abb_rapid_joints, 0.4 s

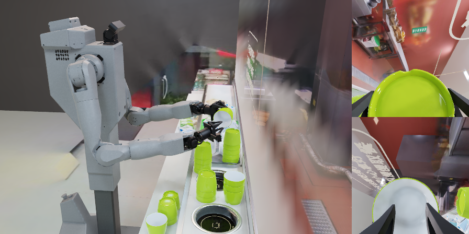R joints -14 -17 19 87 -111 -20 9, 709 -67 324, 78 59 24, 19 14 -97, 36. L joints 17 7 -11 -89 95 28 -8, 739 51 350, 80 -60 5, -14 -11 98, 84. Torso joints -65. Base. Camera 643 -1771 989, -10 93 -34, 99 11 0
T_ROB_R: MoveAbsJ [-13.7,-16.6,19.3,87.3,-111.1,-19.6,8.7], vmax, fine, tool0;
T_ROB_R: g_MoveTo 35.9;
T_ROB_L: MoveAbsJ [16.5,6.7,-10.6,-89.4,95.2,27.6,-8.1], vmax, fine, tool0;
T_ROB_L: g_MoveTo 84.1;
Set_torso [-65.0];
Set_base [0.0,0.0,0.0];

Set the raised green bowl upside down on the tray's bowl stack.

T_ROB_R: MoveAbsJ [-10.8,-21.8,16.4,93.8,-110.2,-21.6,3.8], vmax, fine, tool0;
T_ROB_R: g_MoveTo 36.2;
T_ROB_L: MoveAbsJ [16.8,9.9,-13.6,-92.3,88.7,26.8,-10.4], vmax, fine, tool0;
T_ROB_L: g_MoveTo 77.9;
Set_base [-0.1,0.0,0.0];
